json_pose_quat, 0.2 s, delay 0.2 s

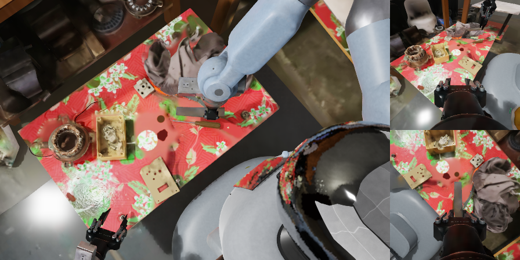R 328 -97 110, 2 2 -100, 74 -67 0, 26. L 265 284 89, 37 -55 -75, -83 -55 -1, 49. Camera 113 129 1287, 17 -13 -98, -62 -78 0
{"right": {"position": [0.328, -0.097, 0.110], "rotation": [0.005, -0.915, -0.404, -0.012], "gripper": 0.026}, "left": {"position": [0.265, 0.284, 0.089], "rotation": [0.165, 0.824, -0.442, 0.315], "gripper": 0.049}}

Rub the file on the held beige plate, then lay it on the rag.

{"right": {"position": [0.348, -0.146, 0.115], "rotation": [0.005, -0.917, -0.398, -0.012], "gripper": 0.000}, "left": {"gripper": 0.050}}
